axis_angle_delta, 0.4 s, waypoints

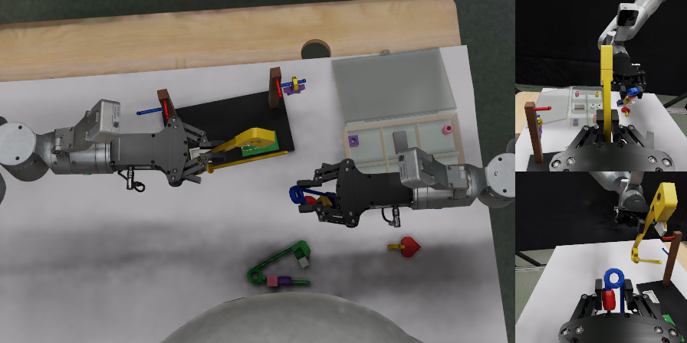R 278 -71 216, 3 100 -8, 100 -3 -6, 26. L 343 48 246, -7 -100 -2, -99 7 10, 8. Camera 133 11 1190, 19 -2 -98, -8 -100 0

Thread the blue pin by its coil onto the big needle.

right position: 2.9 -1.3 2.1; rotation: 0.88 0.12 -0.46 5.3; gripper: 0.0
left position: 0.0 -1.0 -0.5; rotation: -0.77 -0.64 0.04 2.1; gripper: 0.0
